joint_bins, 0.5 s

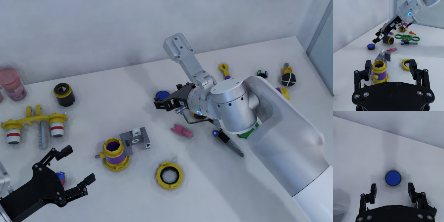R joints 51 19 -43 -65 45 49 -3, 671 -115 71, 67 29 -69, 40 -92 0, 60. L joints -39 59 61 -92 -61 -13 -30, 489 105 160, 49 -87 -9, -87 -49 1, 68. Camera 205 -3 744, 53 -12 -84, -21 -98 0

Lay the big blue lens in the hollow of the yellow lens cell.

138 118 123 152 125 123 133 215 128 128 128 128 128 128 128 249
